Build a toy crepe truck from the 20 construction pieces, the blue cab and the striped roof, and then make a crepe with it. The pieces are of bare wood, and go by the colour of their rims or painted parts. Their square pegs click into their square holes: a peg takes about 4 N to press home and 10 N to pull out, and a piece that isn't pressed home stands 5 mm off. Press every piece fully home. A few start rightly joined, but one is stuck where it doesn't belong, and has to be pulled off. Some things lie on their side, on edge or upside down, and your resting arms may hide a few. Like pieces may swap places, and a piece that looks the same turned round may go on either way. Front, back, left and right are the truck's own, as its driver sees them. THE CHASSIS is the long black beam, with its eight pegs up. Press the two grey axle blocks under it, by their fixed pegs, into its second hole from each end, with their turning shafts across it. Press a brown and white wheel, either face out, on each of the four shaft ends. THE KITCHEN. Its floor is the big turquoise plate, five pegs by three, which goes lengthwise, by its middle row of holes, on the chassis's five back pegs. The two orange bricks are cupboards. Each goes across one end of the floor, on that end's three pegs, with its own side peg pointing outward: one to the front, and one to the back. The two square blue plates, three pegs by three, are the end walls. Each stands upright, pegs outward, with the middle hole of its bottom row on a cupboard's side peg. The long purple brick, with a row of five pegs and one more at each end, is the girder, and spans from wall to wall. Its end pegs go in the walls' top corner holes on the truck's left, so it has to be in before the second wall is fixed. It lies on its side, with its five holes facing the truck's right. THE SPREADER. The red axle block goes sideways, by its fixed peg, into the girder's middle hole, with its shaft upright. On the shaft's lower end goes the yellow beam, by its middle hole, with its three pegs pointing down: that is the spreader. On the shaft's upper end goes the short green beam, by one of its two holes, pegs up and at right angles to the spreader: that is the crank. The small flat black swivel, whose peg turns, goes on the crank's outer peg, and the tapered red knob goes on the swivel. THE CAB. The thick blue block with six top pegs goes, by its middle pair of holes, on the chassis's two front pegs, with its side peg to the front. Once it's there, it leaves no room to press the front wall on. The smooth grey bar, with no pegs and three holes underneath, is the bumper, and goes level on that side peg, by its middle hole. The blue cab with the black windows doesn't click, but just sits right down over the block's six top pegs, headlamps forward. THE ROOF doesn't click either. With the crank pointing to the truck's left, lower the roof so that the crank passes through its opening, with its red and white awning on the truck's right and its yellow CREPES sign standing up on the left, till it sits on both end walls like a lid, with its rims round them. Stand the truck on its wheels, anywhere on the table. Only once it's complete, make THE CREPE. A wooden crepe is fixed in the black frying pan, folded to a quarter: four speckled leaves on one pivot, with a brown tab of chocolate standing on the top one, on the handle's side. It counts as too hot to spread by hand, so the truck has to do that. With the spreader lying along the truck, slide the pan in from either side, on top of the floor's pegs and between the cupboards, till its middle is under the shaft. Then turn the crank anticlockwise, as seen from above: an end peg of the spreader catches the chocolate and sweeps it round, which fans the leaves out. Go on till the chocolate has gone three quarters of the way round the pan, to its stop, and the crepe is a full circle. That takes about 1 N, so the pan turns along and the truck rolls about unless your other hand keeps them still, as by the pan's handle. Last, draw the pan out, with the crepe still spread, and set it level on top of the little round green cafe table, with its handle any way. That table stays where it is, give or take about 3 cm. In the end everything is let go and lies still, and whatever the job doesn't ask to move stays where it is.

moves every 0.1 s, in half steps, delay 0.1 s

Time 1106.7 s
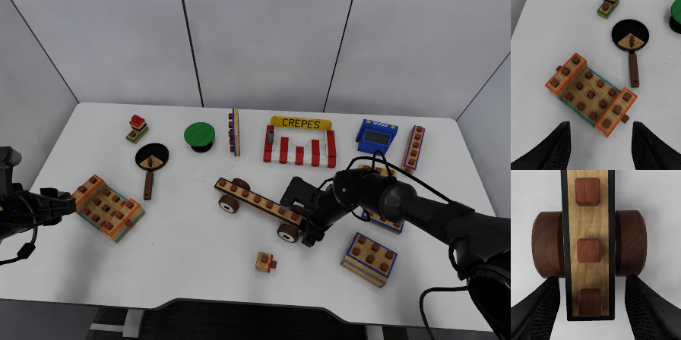C556 R525663321477596515545497589046 L413615315493576565600503506042

R502502496
R502502496
hold
R504490496 L500506504498502500500
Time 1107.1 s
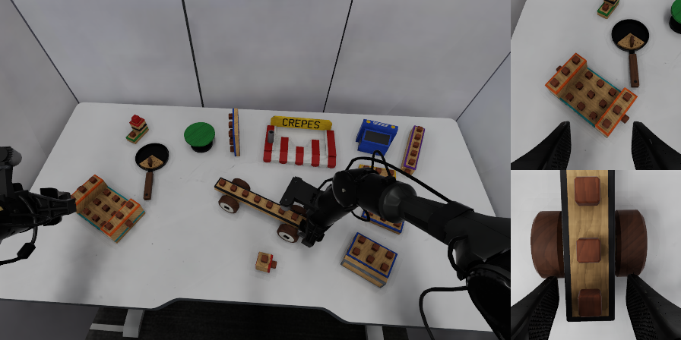C556 R525664321478596515545497589047 L413615315493576565600503506042

R506480496 L501512508496506502500
R510468493 L501522512492510503500
R512454495 L501528516490512501500
R523446506506504500500 L500542522488516501482
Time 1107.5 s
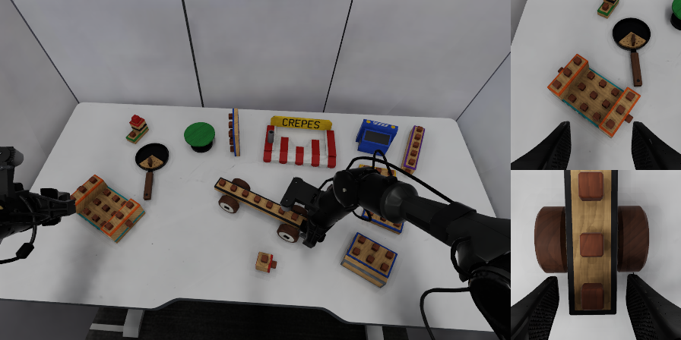C556 R526662320478597514544497590047 L412616316493577564600506503042

R533446516510508497500 L498550526486520501482
R551464534517514493500 L495564535482526501490
R560482546521516488500 L491572541480530501500
R549492538517514491500 L494558533486524501500
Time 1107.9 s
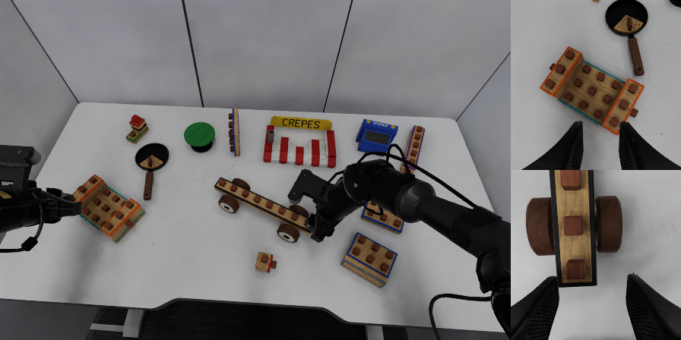C556 R531657322482596519548492588047 L411625320499582557599508491025

R551498544523514492500 L494560533486524501500
R556498550527514492500 L493566535484526501500
R554498550527514492500 L493562535484526501500
R558492556532514494500 L491564539482528501500
